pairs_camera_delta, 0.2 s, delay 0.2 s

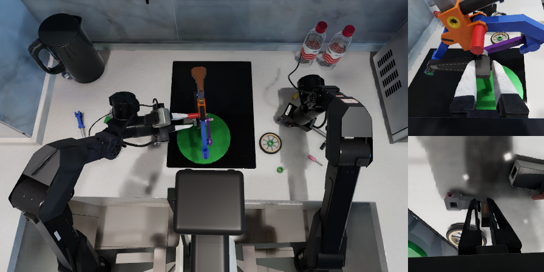R 309 -42 973, -11 26 96, 87 50 -4, 8. L -47 -44 780, 93 -12 35, 17 98 -12, 15. Camera 929, -1 -32 -95

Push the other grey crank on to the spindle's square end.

R: position x=-3 y=-6 z=-13 rotation rx=+0.5 ry=-1.1 rz=-0.1 grip=-8 | L: grip=-15
